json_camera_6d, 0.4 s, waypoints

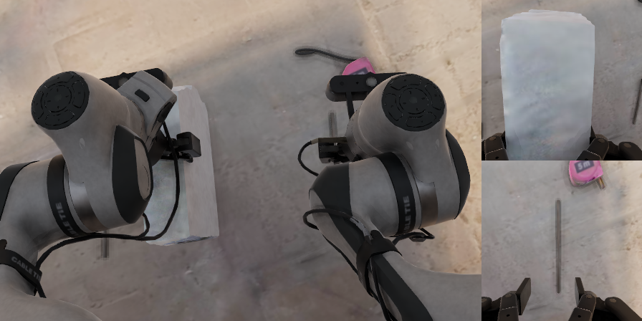R 189 -5 1003, 0 16 99, 100 -5 1, 56. L -120 -1 978, 21 18 96, 97 -15 -19, 75. Camera 1180, 0 -16 -99
{"right": {"position": [0.189, -0.005, 1.003], "rotation": [-0.048, -0.985, 0.165, 0.999, -0.047, 0.007], "gripper": 0.056}, "left": {"position": [-0.120, -0.001, 0.978], "rotation": [-0.107, -0.973, 0.205, 0.971, -0.147, -0.189], "gripper": 0.075}}

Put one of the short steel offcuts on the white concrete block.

{"right": {"position": [0.189, -0.005, 1.003], "rotation": [-0.048, -0.985, 0.164, 0.999, -0.048, 0.008], "gripper": 0.055}, "left": {"position": [-0.075, -0.014, 0.942], "rotation": [-0.069, -0.984, 0.166, 0.812, -0.152, -0.563], "gripper": 0.034}}
